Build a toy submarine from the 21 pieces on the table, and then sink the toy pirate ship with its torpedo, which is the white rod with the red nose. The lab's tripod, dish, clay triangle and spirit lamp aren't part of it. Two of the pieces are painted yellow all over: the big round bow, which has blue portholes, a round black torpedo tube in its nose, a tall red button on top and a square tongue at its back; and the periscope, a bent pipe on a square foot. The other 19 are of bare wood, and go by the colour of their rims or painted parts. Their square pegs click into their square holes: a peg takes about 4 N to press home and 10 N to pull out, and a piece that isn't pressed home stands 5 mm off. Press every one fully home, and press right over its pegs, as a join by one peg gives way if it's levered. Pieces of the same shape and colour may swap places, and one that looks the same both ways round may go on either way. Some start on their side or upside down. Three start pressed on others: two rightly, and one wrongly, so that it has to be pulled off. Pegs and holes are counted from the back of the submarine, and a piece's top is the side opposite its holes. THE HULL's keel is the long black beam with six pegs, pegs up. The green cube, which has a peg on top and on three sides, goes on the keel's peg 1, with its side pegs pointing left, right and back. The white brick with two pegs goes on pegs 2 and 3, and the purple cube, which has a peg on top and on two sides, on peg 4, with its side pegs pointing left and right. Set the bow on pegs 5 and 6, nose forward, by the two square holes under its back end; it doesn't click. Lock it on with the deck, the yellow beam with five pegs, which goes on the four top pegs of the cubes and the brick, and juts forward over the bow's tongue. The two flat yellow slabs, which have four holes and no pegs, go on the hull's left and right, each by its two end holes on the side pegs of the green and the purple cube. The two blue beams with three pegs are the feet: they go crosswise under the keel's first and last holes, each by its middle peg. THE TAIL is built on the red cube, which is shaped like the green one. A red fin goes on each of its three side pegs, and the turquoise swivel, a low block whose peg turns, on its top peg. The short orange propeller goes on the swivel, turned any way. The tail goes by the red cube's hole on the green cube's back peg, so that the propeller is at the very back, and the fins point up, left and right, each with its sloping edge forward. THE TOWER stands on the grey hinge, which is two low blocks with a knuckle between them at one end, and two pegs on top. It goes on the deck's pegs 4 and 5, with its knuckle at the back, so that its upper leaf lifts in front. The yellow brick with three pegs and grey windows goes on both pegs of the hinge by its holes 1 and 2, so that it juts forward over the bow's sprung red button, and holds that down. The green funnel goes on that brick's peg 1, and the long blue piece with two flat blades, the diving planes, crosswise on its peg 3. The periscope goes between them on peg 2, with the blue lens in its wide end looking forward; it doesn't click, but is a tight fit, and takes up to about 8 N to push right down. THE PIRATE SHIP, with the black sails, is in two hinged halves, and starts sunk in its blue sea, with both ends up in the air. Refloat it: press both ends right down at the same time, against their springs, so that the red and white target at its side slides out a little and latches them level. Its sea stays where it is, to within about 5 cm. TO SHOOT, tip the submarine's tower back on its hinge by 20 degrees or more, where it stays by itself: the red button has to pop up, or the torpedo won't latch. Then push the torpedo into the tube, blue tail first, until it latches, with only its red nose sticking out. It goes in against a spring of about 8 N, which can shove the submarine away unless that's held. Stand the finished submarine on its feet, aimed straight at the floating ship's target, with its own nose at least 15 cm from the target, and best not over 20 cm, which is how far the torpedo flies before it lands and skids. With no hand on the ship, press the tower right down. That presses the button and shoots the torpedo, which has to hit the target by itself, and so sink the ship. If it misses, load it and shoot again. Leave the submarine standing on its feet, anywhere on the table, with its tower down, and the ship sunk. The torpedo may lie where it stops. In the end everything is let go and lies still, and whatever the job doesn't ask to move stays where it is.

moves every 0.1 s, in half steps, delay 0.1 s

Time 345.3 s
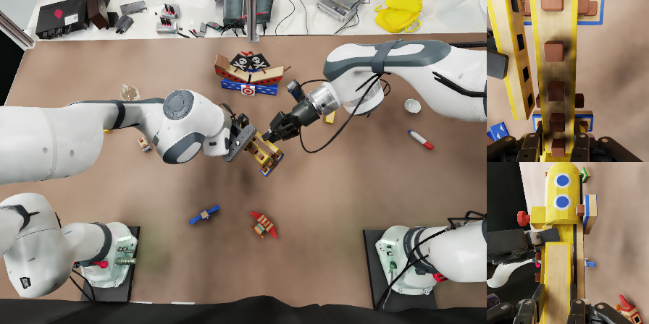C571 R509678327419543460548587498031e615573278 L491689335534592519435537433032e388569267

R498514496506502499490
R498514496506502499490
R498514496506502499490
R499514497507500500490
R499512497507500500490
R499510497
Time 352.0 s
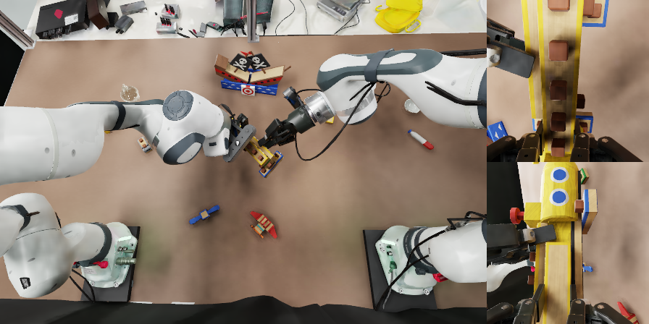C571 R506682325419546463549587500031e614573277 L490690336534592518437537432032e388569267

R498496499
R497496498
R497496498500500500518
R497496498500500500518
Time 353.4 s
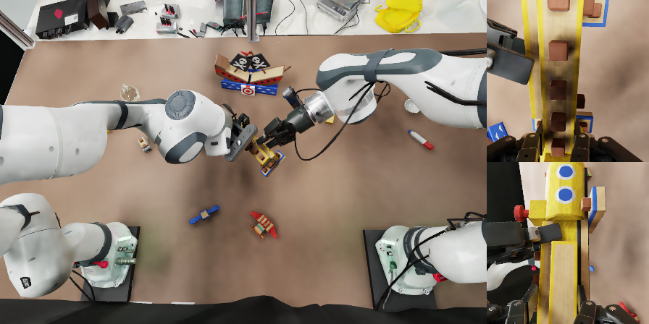C571 R505681324419545463548588501049e614573277 L491690336534592518437537432032e389569268

L495498497
R519492507 L495498497
R537480516 L495498497
R578470538499502494507 L497498498
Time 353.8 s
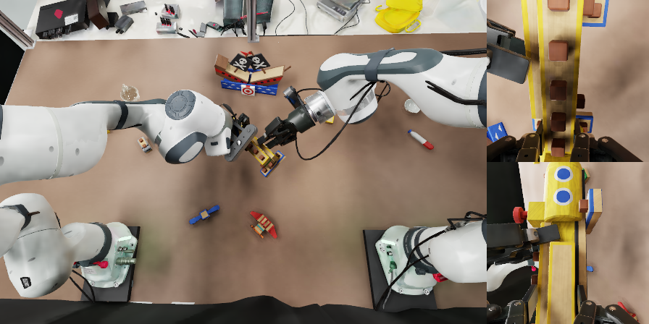C571 R506681325419545463549587500049e615573277 L491690336534592518436537432032e389569268

R615462554500500488507 L497498498
R641484576500504474506 L497498498
R653508591501508461500 L497498498
R649536598502512444500 L497498498
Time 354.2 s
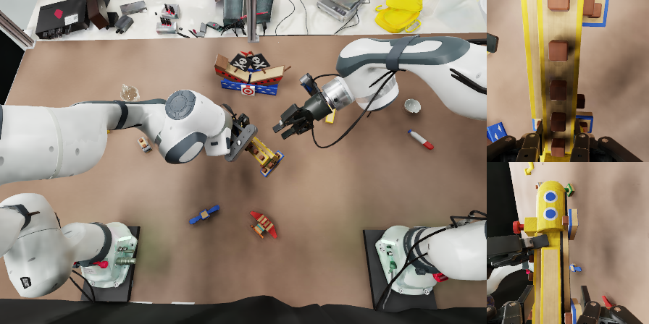C571 R522679336422553466556583500056e618571275 L491690336534592518436537432032e389569268

R637554602503516436500 L497498498
R626564611507520429500 L499498494493492496490
R620570617511524427500 L499500490486484489490
R619574621514526426500 L502500485474472481490
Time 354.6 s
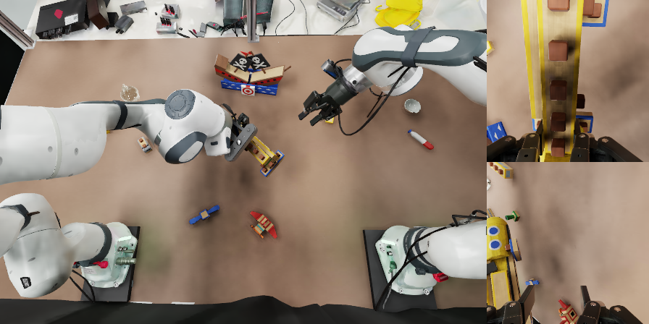C571 R547687351442577474581559494055e621570274 L491690336534592517439536430032e389569267

R620580624516528427500 L504500479466464476490
R617586625517528433500 L506500480460460474490
R615590625517528437500 L504500483455458474490
R604590619517524447500 L504500486454458475490
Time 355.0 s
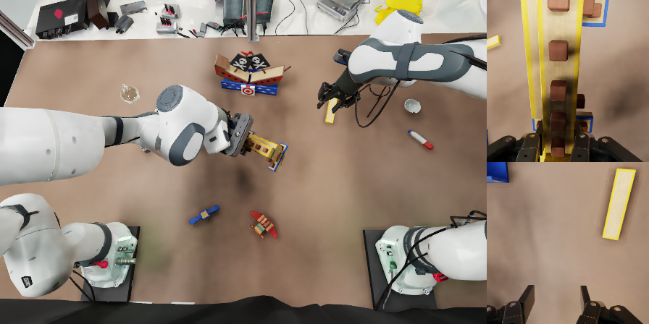C571 R568696367473596489596525484055e621572278 L492690333543590508459527413032e388569267

R596586614515520455500 L506498490451458476490
R575582595512514467500 L513496491450458478490
R560578581509508475500 L518494495447458478490
R533572559505504484500 L519492496445458479490
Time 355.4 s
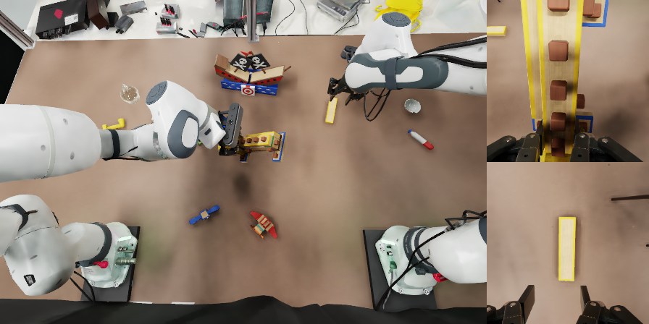C571 R584707381494600498596505474055e619576286 L490691330552585496483506402032e387569267

R513568539502500489500 L520494499444458481490
R500550526502498494500 L520496499440458483490
R494534520502498494500 L521500501438458486490
R494520517502498494500 L522502502435460490490
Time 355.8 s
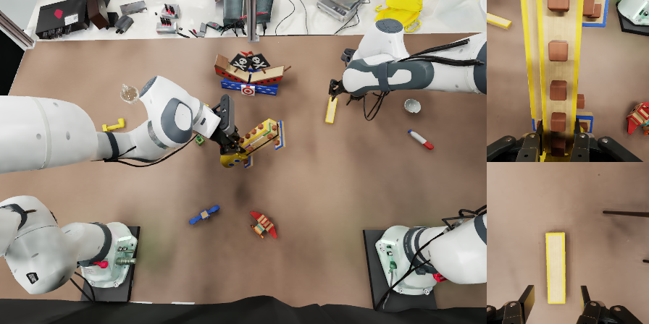C571 R588715385498600499596502472055e618580292 L491689327562577484503478403032e386569269

R495512516502498494500 L523506505434460491490
R498512515502496494500 L523510508433462493490
R499512513500496496500 L523512508431464494490
R498514511 L522514510429466495490
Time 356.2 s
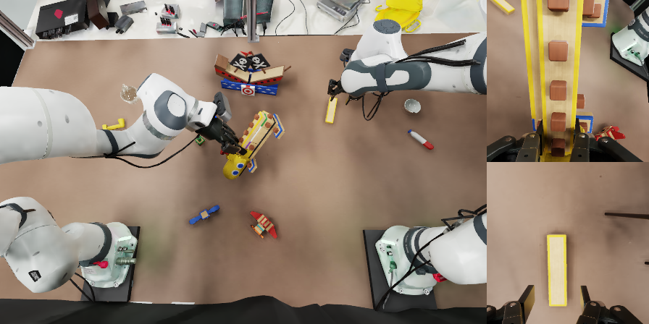C571 R588715386498600500596502472055e617581292 L491688324568569475517451415032e386569271

R497512508 L522514510428468497490
R500510504 L522514510429470500490
R501504503 L523514508430472502490
L523514508437476502490
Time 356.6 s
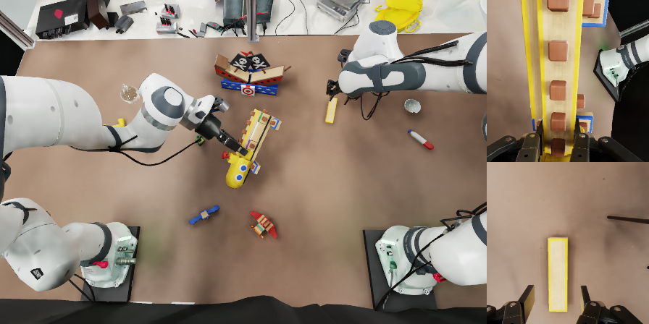C571 R587717387500600500596500473055e616582294 L492688322574556462530423444032e388572277

R501496498 L523512508441480503490
R502494497 L521512508452484500490
R500496496 L520512510461486501490
R500496496 L517512514474490500490
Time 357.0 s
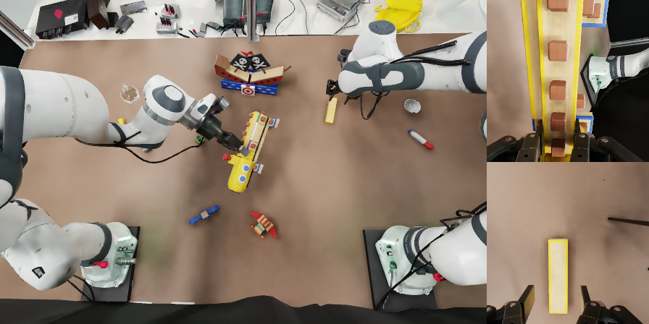C571 R587717388500600500596500473055e616583294 L493688320576547455535412467032e390574281

R500496496 L516510515484492499490
R500496496 L516510515489494498490
R500496496 L514508516492496497490
R500496496 L514510516492496497490
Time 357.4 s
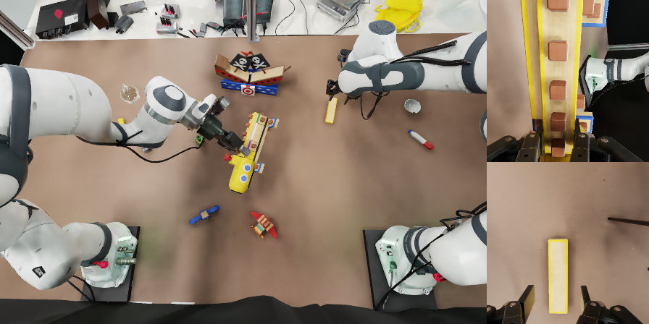C571 R587717388500600500596500473055e616583294 L493688320577545454537411475032e391575283

R500496496 L514510516492496497490
R500496496 L512510515495498497490
R502496494 L510510511
R502496494 L506508506
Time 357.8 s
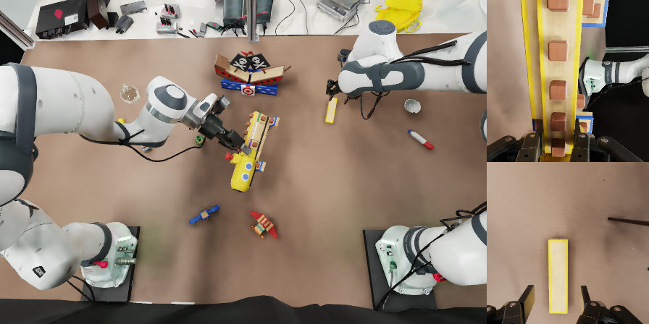C571 R587717388500600500596500473055e616583294 L495689322578543454537410478032e392576284

R502498494
R502498494
R502500494 L498494496
R500500496 L498494496
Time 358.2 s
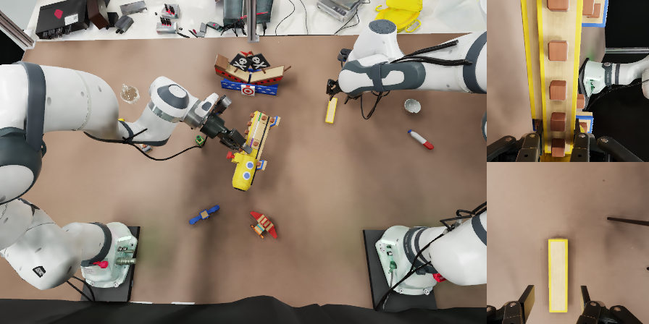C571 R587717387500600500596500473055e616582294 L496690323578542453537409479032e393577286

L498494496
L496496495
L496496495
L496496495
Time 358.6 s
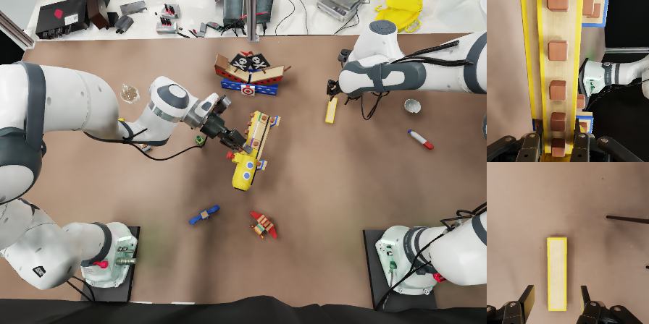C571 R587717387500600500596500473055e616582294 L496690323578542453536409479032e393577286

L496496495
L496496495
L496498495
L496500495
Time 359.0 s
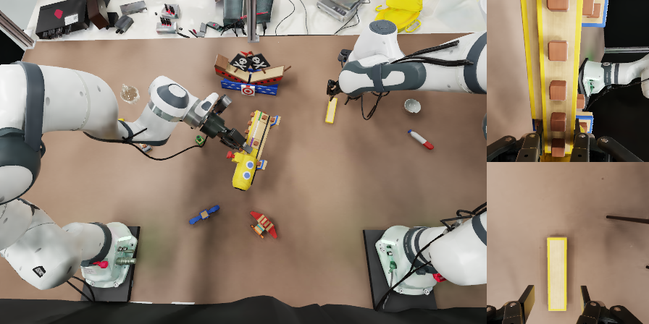C571 R587717387500600500596500473055e616582294 L496690323578542453536409478032e393577286

L496502495
L496502495
L498502496
hold
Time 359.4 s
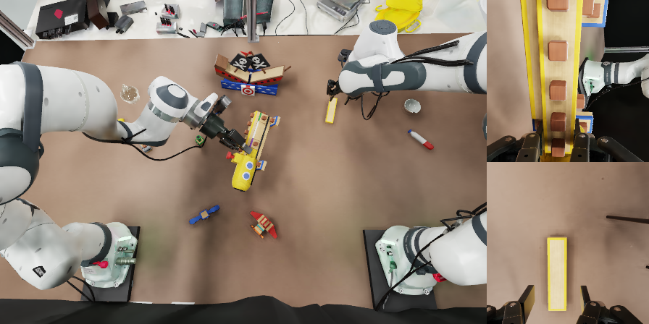C571 R587717387500600500596500473055e616582294 L495690322578542453536409479032e392577285

hold
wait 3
R499514502
R499526502
R497538501
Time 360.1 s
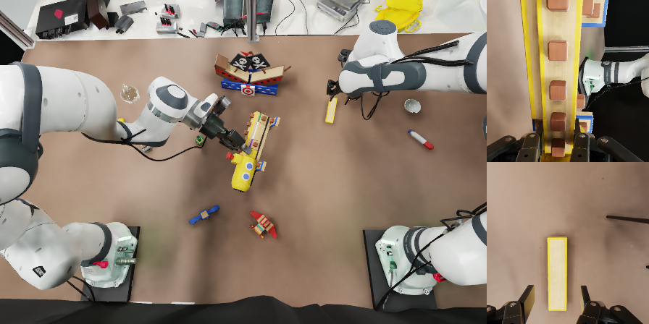C571 R587717387500600500596500473055e616582294 L495689322578542453536409479032e392576285

R496548502
R494556506
R493558507
R492556509
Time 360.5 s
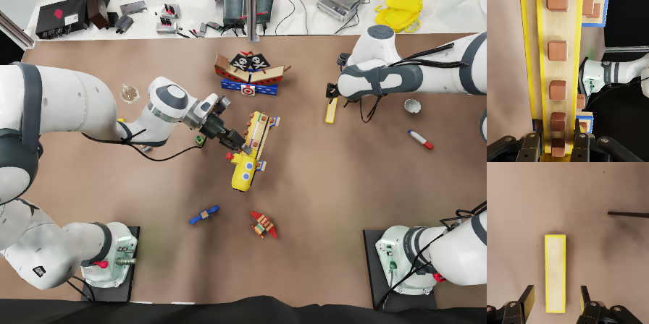C571 R587721385500600499596500473055e616583295 L495689322578542453536409479032e392576285

R492552509
R491548511
R492544512
R492542512
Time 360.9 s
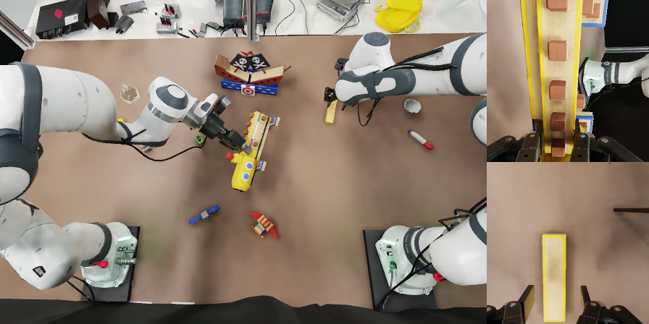C571 R587726385500600499596500473055e615585297 L495690322578542454536409478032e392576285

R491540513
R491534513
R491532513
R491532513
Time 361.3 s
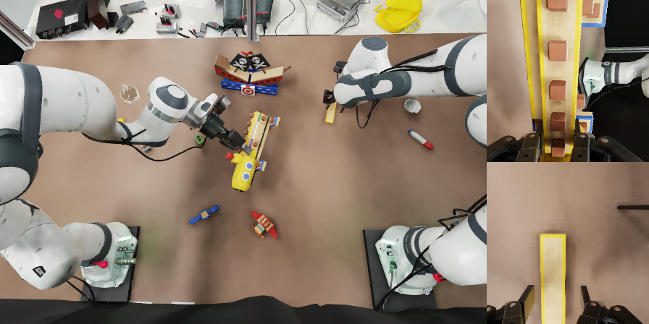C571 R587729385500600499596500473055e615587299 L495690322578542454536409478032e392576285

R490530515
R490532515
R490530515
R490528515
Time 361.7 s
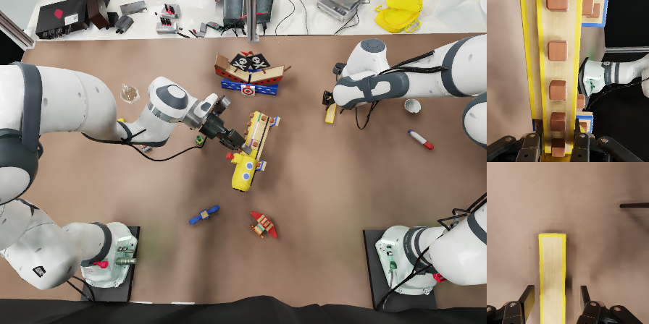C571 R587731385500600499596500473055e614588300 L495690322578542454536409478032e392576285

R490524515
R492520516
R491518518
R491518518
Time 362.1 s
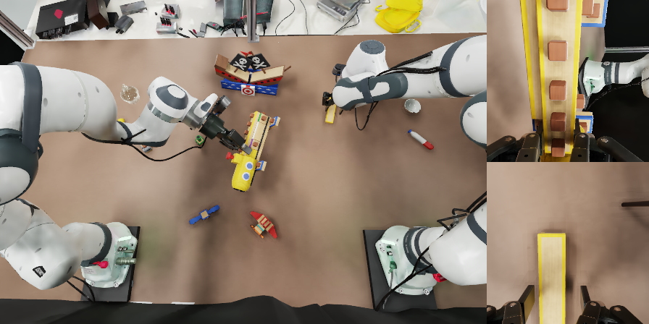C571 R587732384500600499596500473055e614589301 L495690322578542454536409478032e392576285

R491516513503502499460
R494514510503502499460
R498508506501500498460
R502502504501500498461
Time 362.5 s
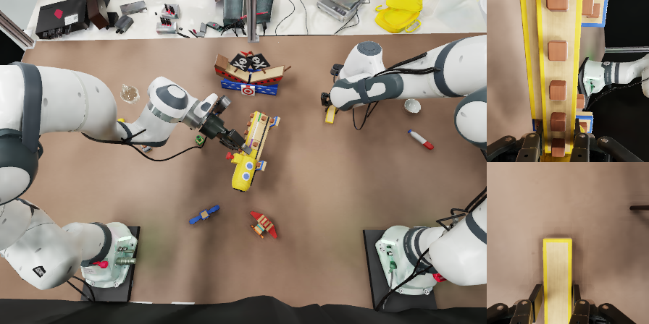C571 R585734386499600500596501473035e613590302 L495690322578542454536409478032e392576285

R504498500500500500468
R506498499500500500468
R504498498500500500468
hold
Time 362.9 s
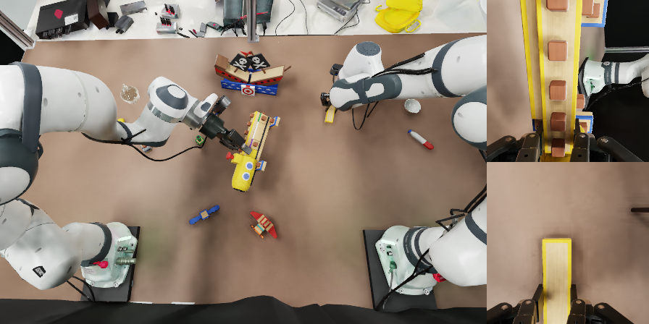C571 R586735387500600500596500473031e613591302 L495690322578542454536409478032e392576285

hold
hold
hold
hold
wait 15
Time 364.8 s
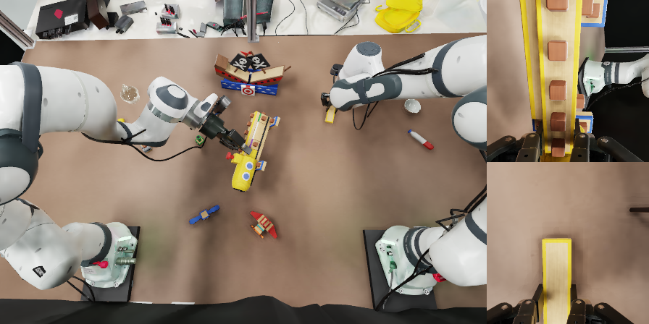C571 R586735387500600500596500473031e613591302 L495690322578542454536409478032e392576285

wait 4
R501476503
R501454503
R501414484
R504380460501500503490
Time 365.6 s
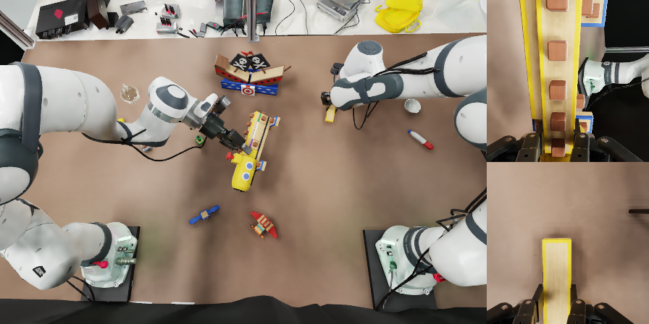C571 R585732387499600501596501473031e613588300 L495690322578542454536409478032e392576285

R505358418501502506490
R506350383504502509490
R497352356507502512490
R490358342509500513490
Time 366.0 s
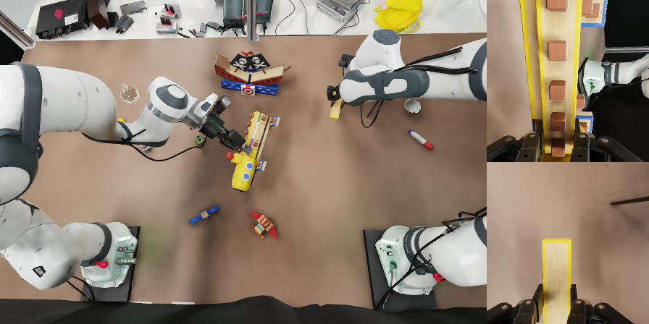C571 R585717382496600503596504472031e616579290 L495690322578542454536409478032e392576285

R460368347509500515490
R433376360513500518490
R395392386514500519490
R369406407514502519490
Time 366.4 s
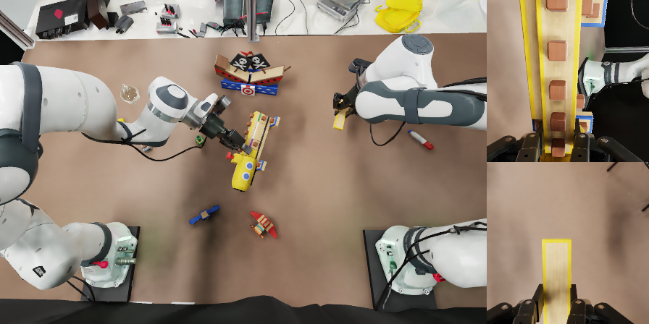C571 R580697360488599508595514472031e623567263 L495690322578542454536409478032e392576285

R350420430514504519490
R337428446514506519490
R333434457514506519490
R329434462514506519490
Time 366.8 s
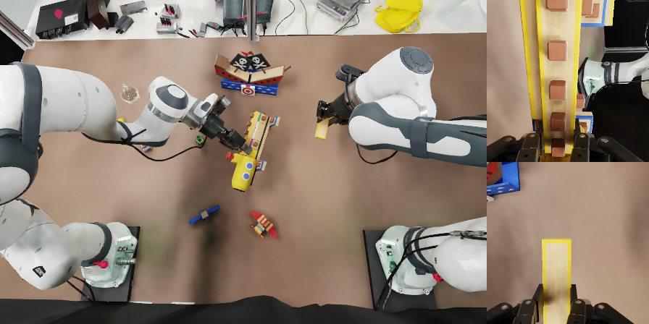C571 R556683345477596515593526475031e625565246 L495690322578542454536409478032e392576285

R328434464513506518490
R326430467510506518490
R335436473507506514490
R345444479506504513490
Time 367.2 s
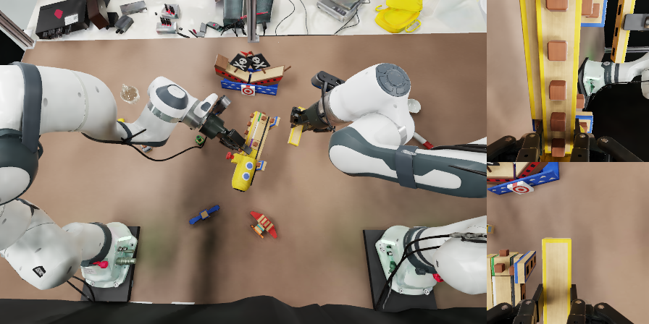C571 R532674337469593522590536476031e623565243 L495690322578542454536409478032e392576285

R367474496505504508490
R384502511503502507490
R412526527
R434540536
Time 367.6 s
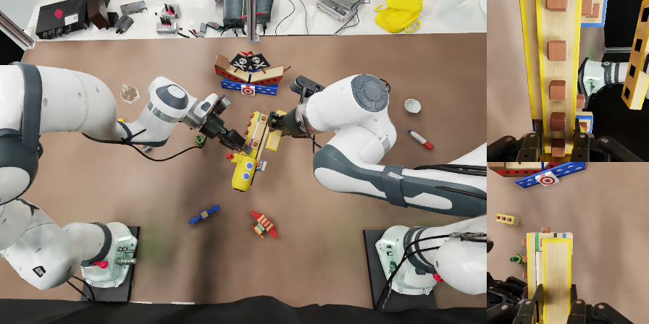C571 R517669331465590525588540476031e621565243 L495690322578542454536409478032e392576285

R454532539
R466518535
R472502529
R475494524
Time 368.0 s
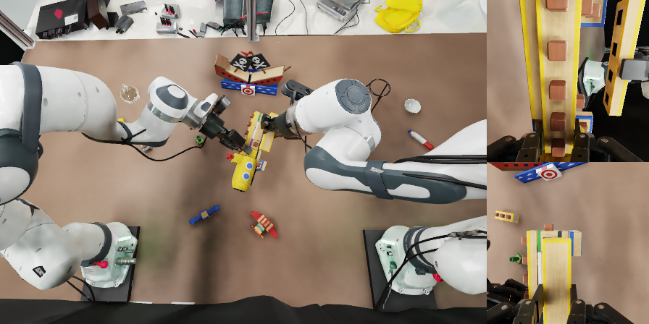C571 R512675333465590524588541476031e617566251 L495690322578542454536409478032e392576285

R476490523
R477492521
R479496518
R484502514
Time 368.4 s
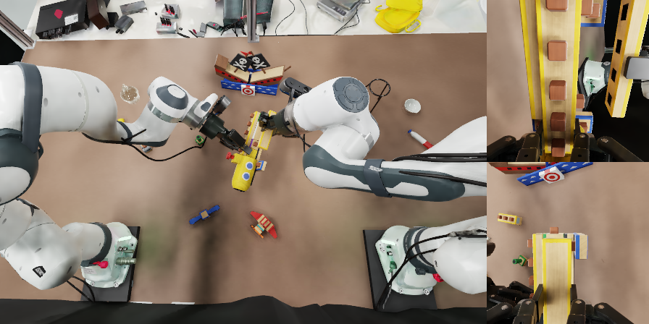C571 R510673334464590525588542476031e616566252 L495690322578542454536409478032e392577285

R492506509
R498504503
hold
R502498497
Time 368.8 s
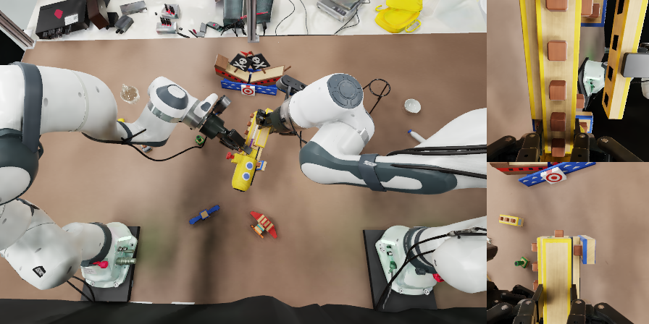C571 R508674336464590525588542475031e615566255 L495690322578542454536409478032e392577285

R503496495
R505496496
R505496496
R507496497
R507496497
R507496497
R507496497
R507496497
R507498497
R507500497
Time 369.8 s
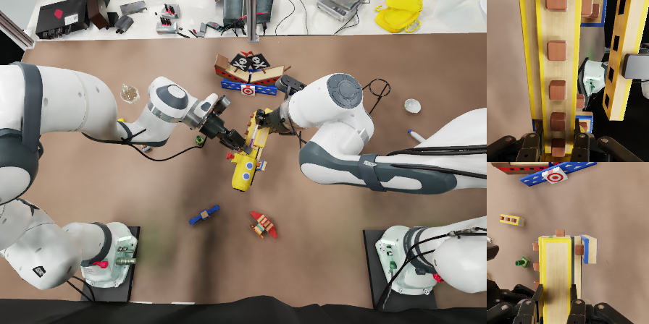C571 R508674336464590525588542476031e615566255 L495690322578542454536409478032e392577285

R505502496
R505502496
R504502498
hold
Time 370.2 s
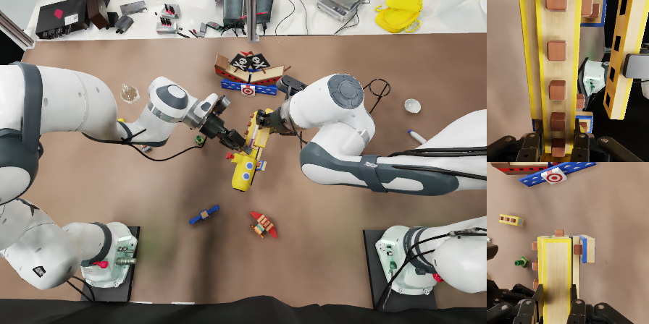C571 R508673336464590525588541476031e615566254 L495690322578542454536409478032e392577285

hold
hold
Re499500502
R497500501e499500502
R496498502e499500502
Re499500502
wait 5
R497498501
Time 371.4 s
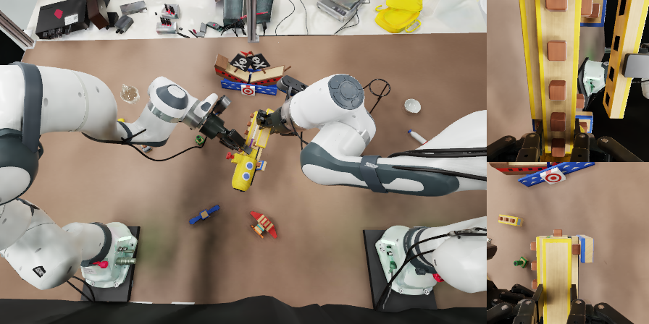C571 R509674336465590525588541475031e615566254 L495690322578542454536409478032e392577285

R497498501
hold
hold
hold
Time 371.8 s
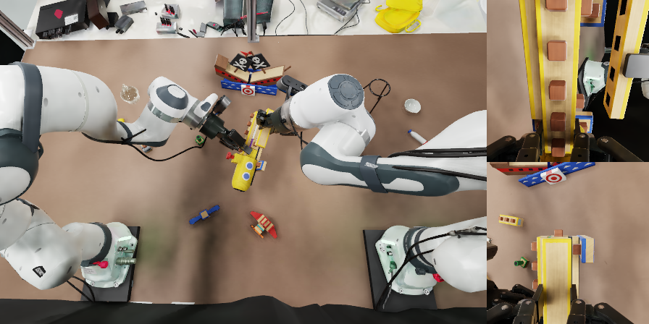C571 R509673336465590525588541476031e615566254 L495690322578542454536409478032e392577285

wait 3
R494508501
R492516502
R491522504
R488526504499498502490
R488530507
R487530509
R485526509
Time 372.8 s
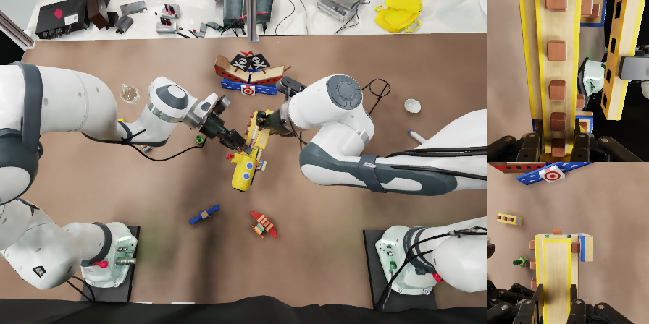C571 R508675335465591524588541475031e615566255 L495690322578542454536409478032e392577285

R484524511
R482520513
R482520513
R482518513
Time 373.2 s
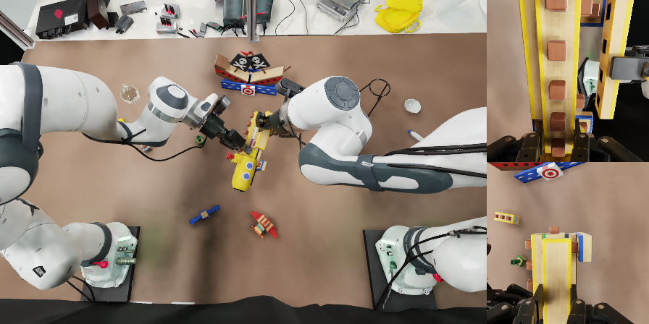C571 R508676335465591523588540475031e614567256 L495690322578542454536409478032e392577285

R482516513
R482516513
R482516513
R482516513
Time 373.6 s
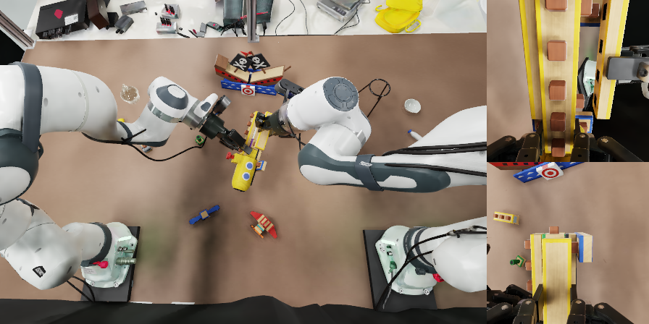C571 R508677336465591523588540475031e614567257 L495690322578542454536409478032e392577285

R484514514
R485514512
R485514512
R485514512
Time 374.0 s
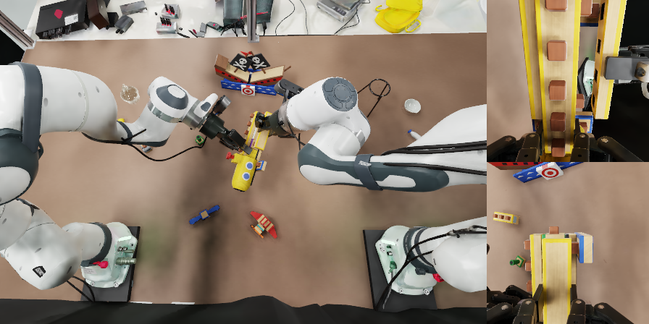C571 R508678336465591524588540475031e613567258 L495690322578542454536409478032e392577285

R486514510
R488512507
R494508506
R498502503
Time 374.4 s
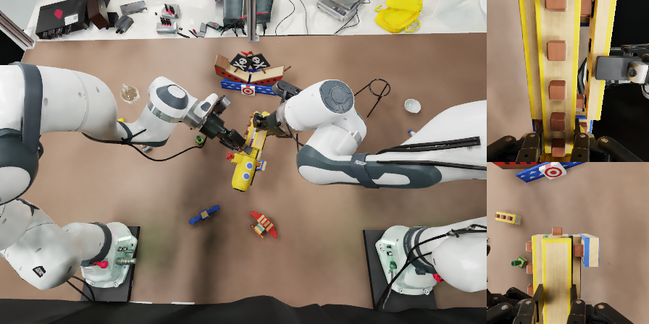C571 R506680337464590524588542476031e612568260 L495690322578542454536409478032e392577285

R501500503
hold
R503500499
hold
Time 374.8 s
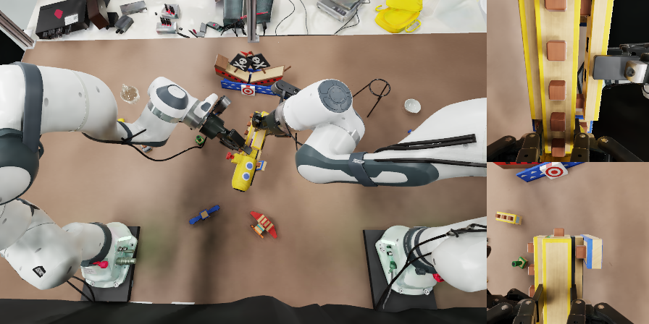C571 R505680337463590524588542476031e612568261 L495690322578542454536409479032e392577285

R503502499
R500504500
R500506500
R500508500 L503494499
R500510500 L503492499
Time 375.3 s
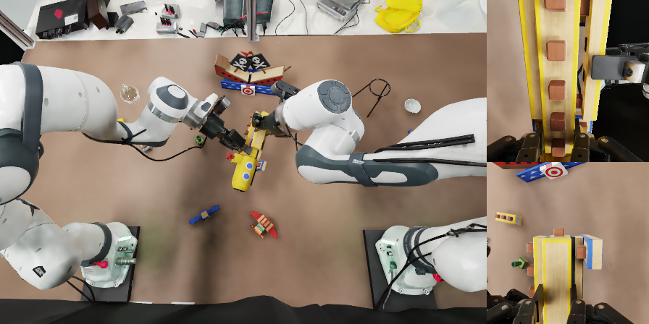C571 R505680338464590524588542476031e612568261 L495690322578542454536409478032e392577285

R500512500 L504490498
R498512499 L504488498501500498490
R498516499 L507484497
R497520501 L508480495502502497490
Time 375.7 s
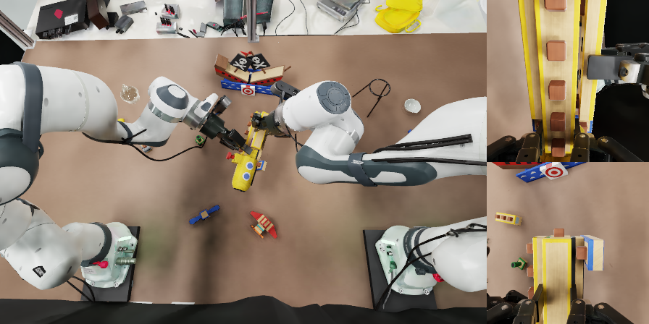C571 R505681338464590525588542476031e612568262 L495690322578542453536409478032e392577285

R497524501496500500490 L509478496
R496528500 L510474495
R497526498 L512474493
R497526498 L512474493
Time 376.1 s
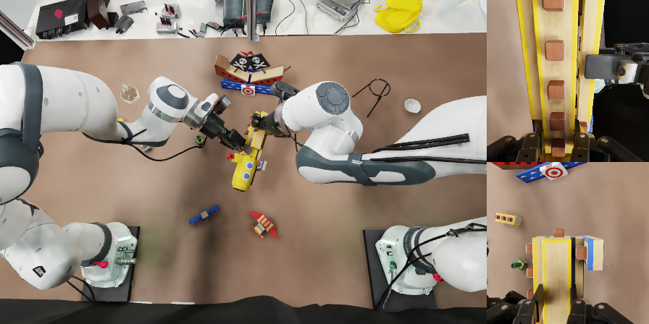C571 R505682338464590525587542476031e611569263 L495690322578542454536409478032e392577285

R498524496 L512474493
R498522496 L512474493
R498522496 L512474493
R498520496 L512474493
R498520496 L512476493
